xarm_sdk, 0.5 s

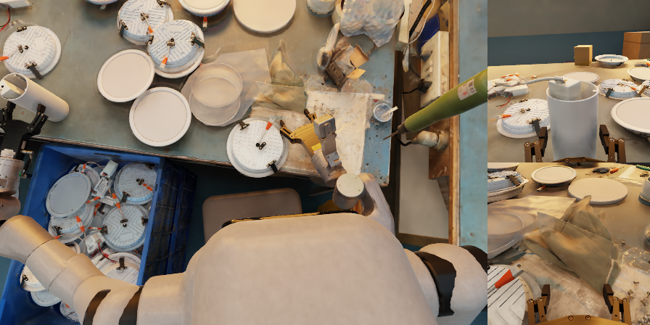R 368 -137 24, 88 29 -37, 31 -95 1, 70. L 459 564 107, 96 -26 0, -26 -96 -1, 70. Camera 127 42 778, 18 -2 -98, -12 -99 0
right.set_servo_cartesian([368.1, -136.9, 24.1, 178.9, -68.4, 19.0])
right.set_gripper_position(850)
left.set_servo_cartesian([458.7, 564.2, 107.4, -84.5, -89.4, -110.8])
left.set_gripper_position(847)

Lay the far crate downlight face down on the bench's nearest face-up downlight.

right.set_servo_cartesian([365.8, -138.0, 30.1, 180.3, -69.8, 18.4])
left.set_servo_cartesian([450.5, 566.0, 107.4, -90.9, -89.5, -104.3])
left.set_gripper_position(850)
